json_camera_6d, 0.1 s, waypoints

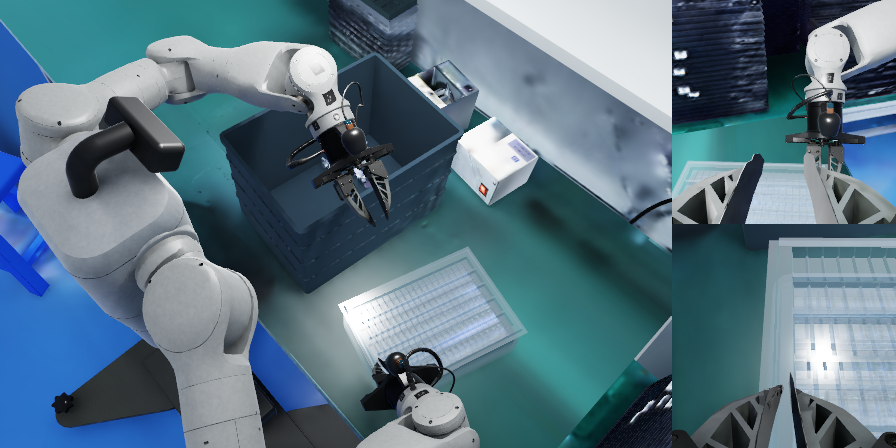R 84 269 1062, -31 -16 94, 90 -37 23, 10. L 73 -12 914, 46 89 -1, -87 44 -23, 30. Camera 1135, 0 -52 -86
{"right": {"position": [0.084, 0.269, 1.062], "rotation": [-0.308, -0.916, -0.259, 0.901, -0.368, 0.231], "gripper": 0.010}, "left": {"position": [0.073, -0.012, 0.914], "rotation": [0.199, -0.116, -0.973, -0.866, 0.444, -0.230], "gripper": 0.030}}

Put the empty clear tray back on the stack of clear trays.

{"right": {"position": [0.085, 0.269, 1.062], "rotation": [-0.308, -0.916, -0.256, 0.901, -0.367, 0.229], "gripper": 0.000}, "left": {"position": [0.074, -0.013, 0.914], "rotation": [0.198, -0.116, -0.973, -0.865, 0.447, -0.229], "gripper": 0.031}}
